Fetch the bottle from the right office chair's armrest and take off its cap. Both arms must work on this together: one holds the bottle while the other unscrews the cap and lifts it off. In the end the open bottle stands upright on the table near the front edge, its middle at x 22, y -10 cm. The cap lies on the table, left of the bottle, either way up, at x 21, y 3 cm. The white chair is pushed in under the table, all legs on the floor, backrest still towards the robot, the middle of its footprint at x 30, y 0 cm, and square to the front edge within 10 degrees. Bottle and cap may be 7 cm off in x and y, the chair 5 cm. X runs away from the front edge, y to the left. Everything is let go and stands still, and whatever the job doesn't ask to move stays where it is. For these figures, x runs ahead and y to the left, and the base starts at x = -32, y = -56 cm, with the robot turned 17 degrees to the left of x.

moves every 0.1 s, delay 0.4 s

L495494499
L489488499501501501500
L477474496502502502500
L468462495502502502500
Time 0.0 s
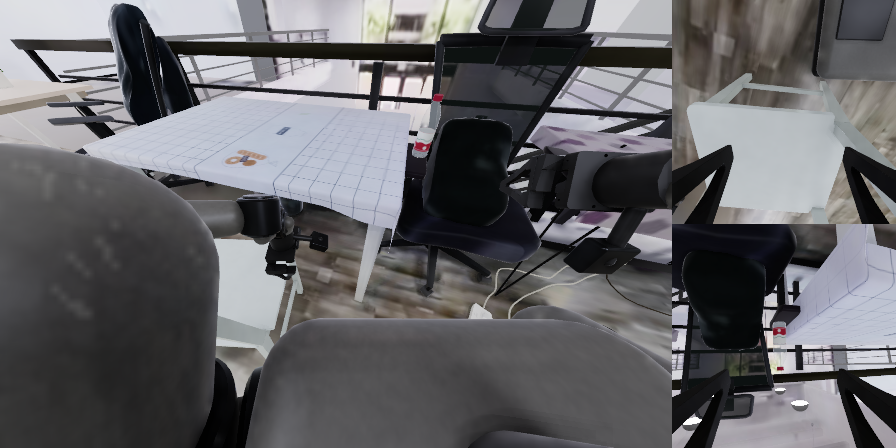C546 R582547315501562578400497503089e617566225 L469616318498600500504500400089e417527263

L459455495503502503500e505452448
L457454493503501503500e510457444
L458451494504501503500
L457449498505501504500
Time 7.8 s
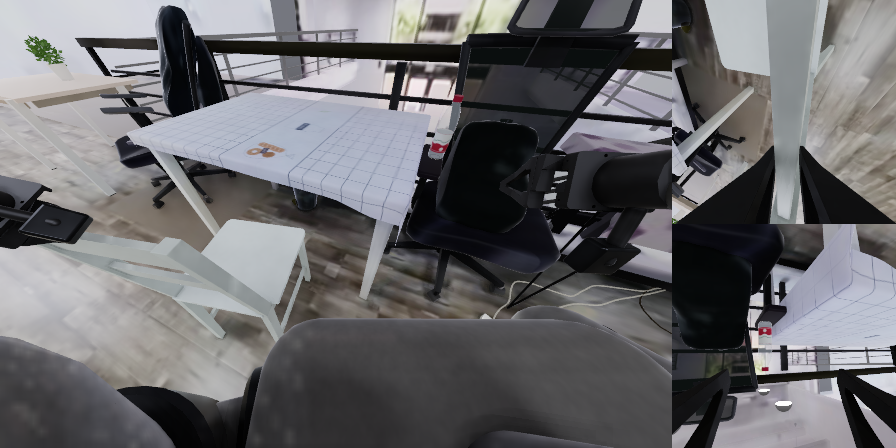C546 R582547315501562578400497503089e617566225 L383566300482592534486532406018e430503206

L518500515503505497490e498499504 B518504488
L517500514504504497490 B519504485
L521504518504505495490e497499506 B520503482
L516501516504504496490 B518503483
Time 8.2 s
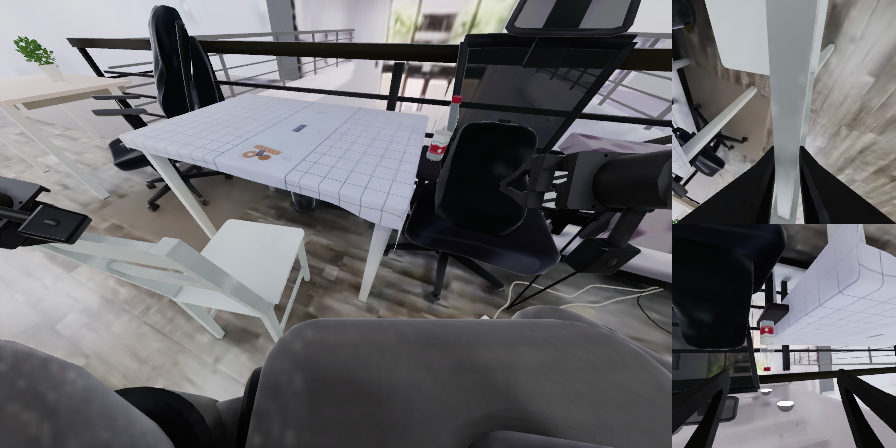C546 R582547315501562578400497503089e617566225 L383566300481592534486532406018e431503205

L516500514503504497490 B521503482
L515500512502504497490 B518503483
L513500510502504498490 B519502481
L515501511502504497490e498500504 B520502480
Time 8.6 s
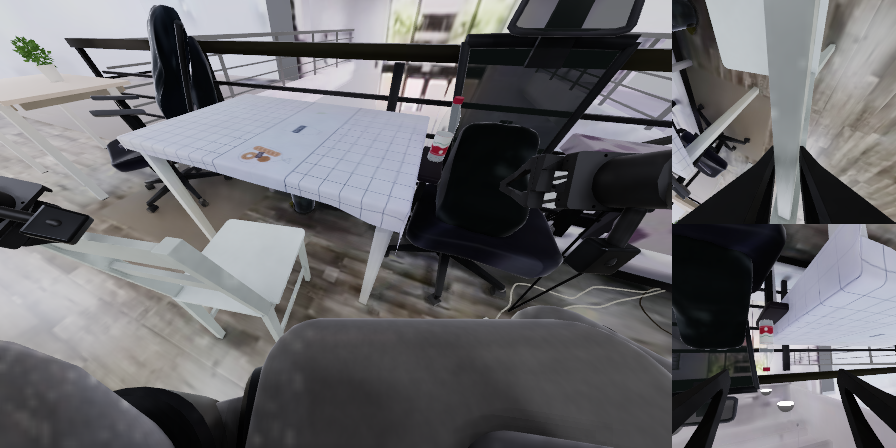C546 R582547315501562578400497503089e617566226 L384566301482592535486533407018e431503205

L520501517503505496490e497500506 B520503481
L522499521504506496490e496500507 B520503485
L531500532507509494490e494500510 B521504486
L535502536508509492490e493499512 B523504485
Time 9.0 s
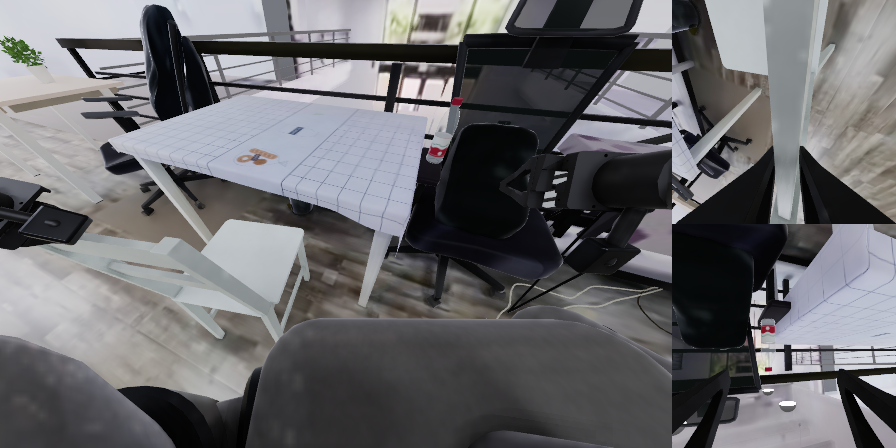C546 R582547315501562578400497503089e617566225 L382566299480592533487531406018e431503204

L529500530507508494490 B523505484
L528501524504507494490e496499508 B523505486
L533503529505508493490e494499510 B523505492
L536503534507510492490e493499512 B522505496
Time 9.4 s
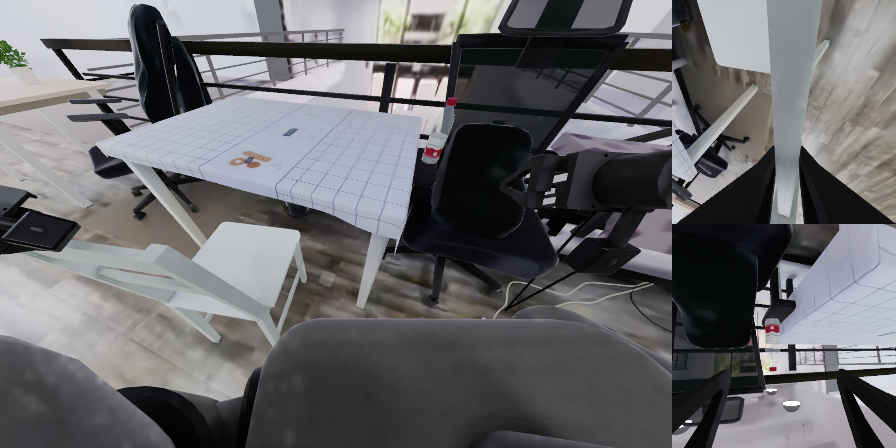C546 R582547315501562578400497503089e617566225 L381566299479592533487531406018e431503205

L536500537508510492490e493499512 B521505497
L536500538508510492490e493499512 B520505498
L537500540509510492490e493499513 B522505496
L534500537508509492490 B522506493
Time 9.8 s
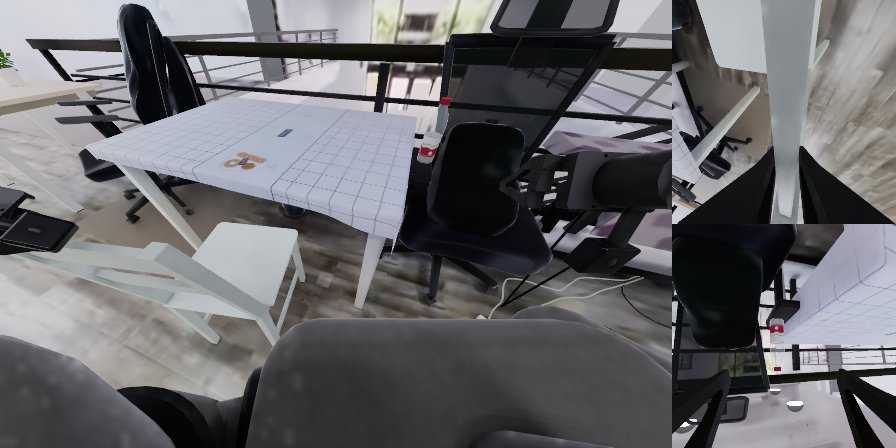C546 R582547315501562578400497503089e617566226 L379566296477593530489528405018e431503205

L529501523504507495490e496500507 B522506487
L524502519503506495490 B520506486
L521500515503505496490 B521506485
L523501516503506495490e498500504 B521506487
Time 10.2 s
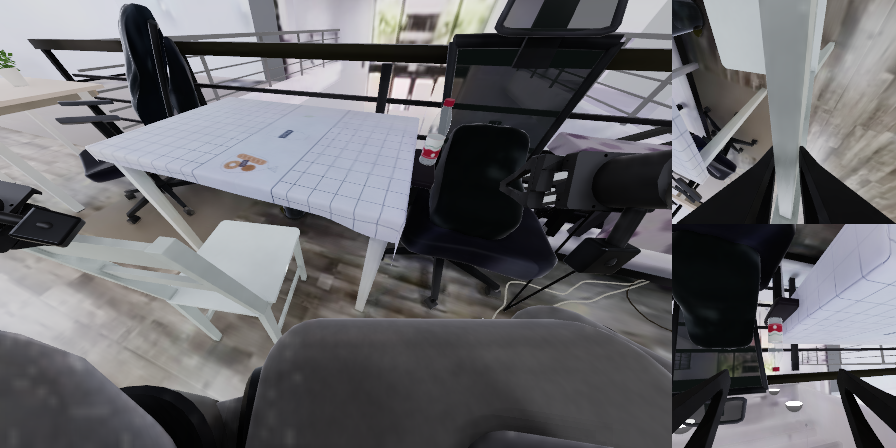C546 R582547315501562578400497503089e617566225 L381566299480592533487531406018e431503205

L529503522504508494490e496500507 B519506492
L529500525505508495490 B520506494
L530502523504508494490e496500507 B520506490
L526501521504507495490 B519505488
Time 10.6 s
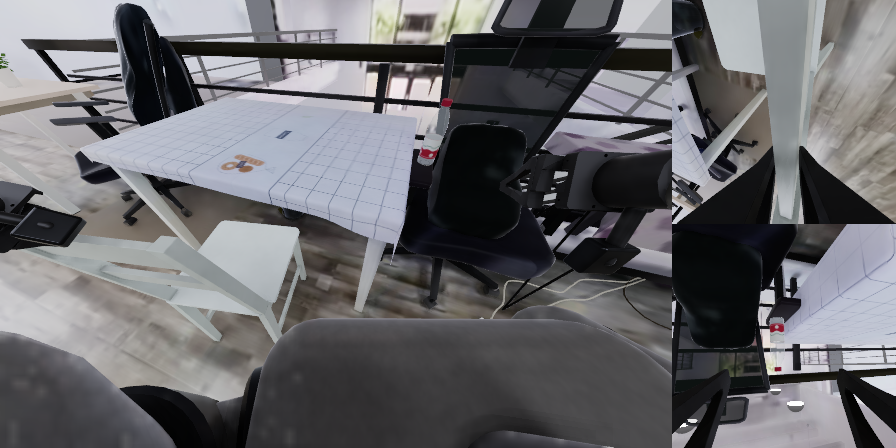C546 R582547315501562578400497503089e617566226 L380566298479592532489530405018e431503205

L532503527505509494490e495500508 B520505484
L527501525505507495490 B518505484
L530504524504508494490e496500508 B518505482
L525501521504507495490 B518505481
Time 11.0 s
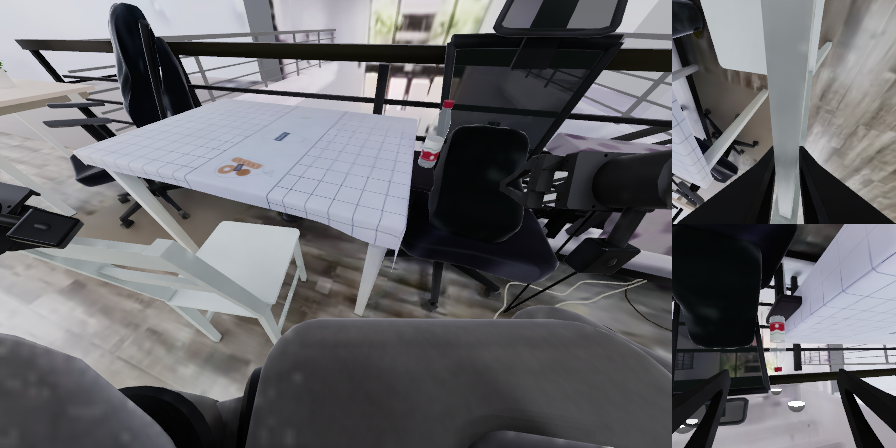C546 R582547315501562578400497503089e617566225 L380566298479592532488530405018e431503205

L523500518503506496490 B518505484
L523500517503506496490 B518505486
L520499514503506497490e498500504 B517504488
L524502517503507496490e497499505 B518503488
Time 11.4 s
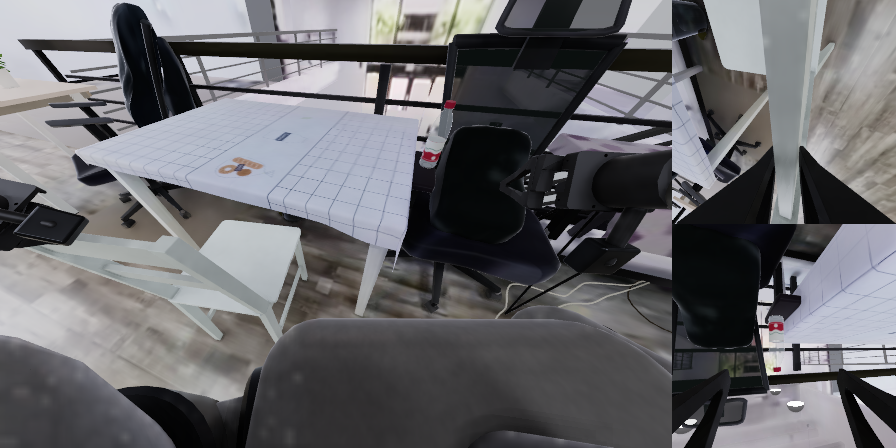C546 R582547315501562578400497503089e617566225 L381566300480592534488532406018e430503205

L521500516503506496490 B521503484
L519499515503505497490 B521503487
L522500517503506496490e497500505 B523504487
L529501523504508495490e496500507 B522504489
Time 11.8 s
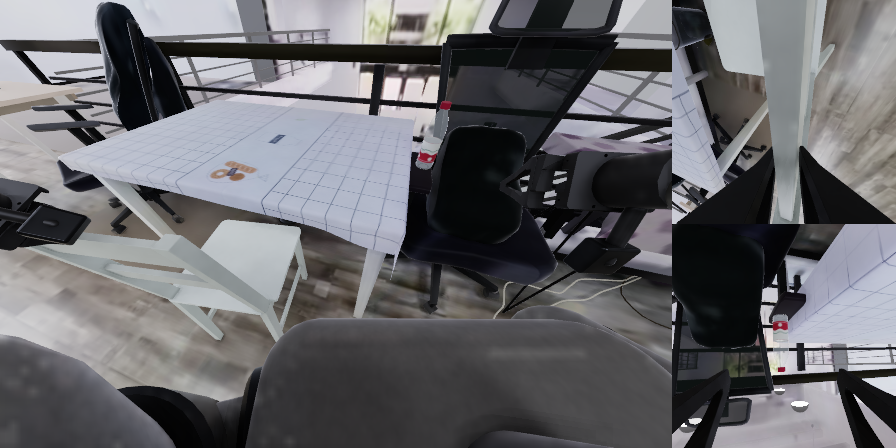C546 R582547315501562578400497503089e617566225 L382566300481592534487532406018e430503207

L527499524505508495490 B521504488
L532502527505509494490e495500508 B521504486
L528500526505507495490 B522504483
L522500516503505496490 B521504479
